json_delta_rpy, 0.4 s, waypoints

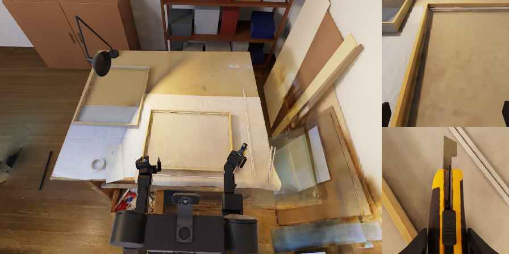R 479 -314 63, 45 -35 -82, -57 -82 4, 35. L 442 234 102, 93 0 -36, 0 -100 0, 99. Camera -96 -19 1330, 53 1 -85, 3 -100 1

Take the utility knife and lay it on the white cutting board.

{"right": {"position": {"x": 10.7, "y": 52.7, "z": 33.6}, "rotation": {"roll": -5.1, "pitch": 0.2, "yaw": 21.5}, "grip": 0.00}, "left": {"position": {"x": 0.0, "y": 0.0, "z": 0.1}}}
